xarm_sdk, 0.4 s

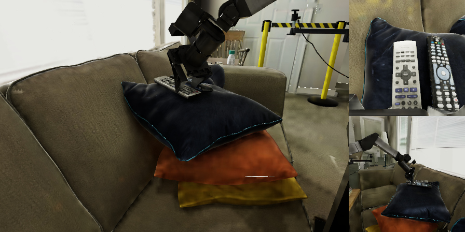R 587 188 -86, 67 -29 -68, -38 -92 2, 60. Camera 255 779 112, 49 -78 -40, -84 -54 1
arm.set_servo_cartesian([587.2, 187.7, -86.1, 178.2, -47.1, -21.1])
arm.set_gripper_position(685)

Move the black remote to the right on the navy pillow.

arm.set_servo_cartesian([606.5, 168.2, -33.4, 190.2, -49.9, -31.0])
arm.set_gripper_position(696)
